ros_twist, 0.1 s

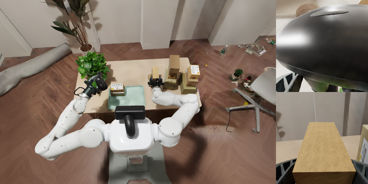R 602 -191 112, 97 0 -24, -1 -100 -6, 56. L 444 261 335, 84 -53 11, -20 -49 -84, 49. Camera -199 -46 1256, 49 1 -87, 0 -100 -2

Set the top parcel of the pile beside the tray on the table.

right_twist: {linear: {x: 0.045, y: 0.023, z: 0.056}, angular: {x: 0.74, y: -0.06, z: -1.13}}
right_gripper: {position: 0.016}
left_twist: {linear: {x: 0.000, y: 0.000, z: 0.000}, angular: {x: 0.00, y: 0.00, z: 0.00}}
left_gripper: {position: 0.005}
